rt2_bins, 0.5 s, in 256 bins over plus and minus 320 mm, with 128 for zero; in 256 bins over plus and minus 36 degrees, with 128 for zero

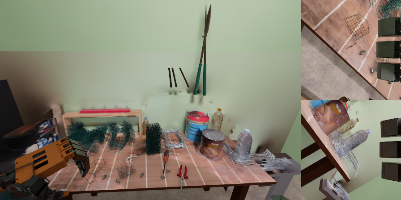R 358 -428 111, 93 1 -37, -2 100 -2, 64, tips -133 -46 137, -165 -120 133, -143 -149 130, -118 -175 118. L 421 329 170, 1 0 -100, 100 1 1, 61, tips -133 55 133, -154 125 130, -130 153 129, -103 176 117. Base. Head 0 19. Camera 69 2 648, 95 0 -32, 0 -100 0

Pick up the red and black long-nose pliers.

0 128 128 128 128 128 128 113 128 128 128 128 128 128 128 128 128 128 128 128 128 128 128 128 128 128 127 128 128 128 128 128 128 128 128 128 128 128 128 138 129 128 128 128
